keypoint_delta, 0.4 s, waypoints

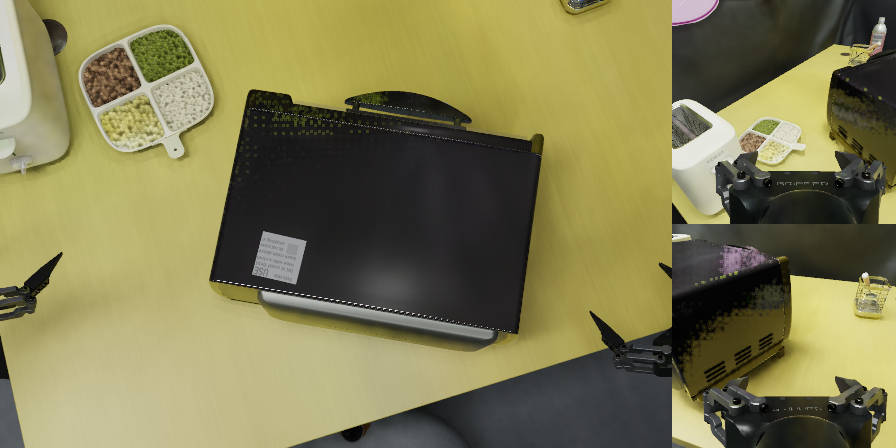R 347 1029 148, -47 50 72, 83 -1 55, 102. L -338 919 195, 46 51 73, 82 6 -56, 92. Camera 1146, 0 98 21, 100 0 0

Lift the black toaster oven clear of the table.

R502510507489496481477498498 L512525504494494502525490495
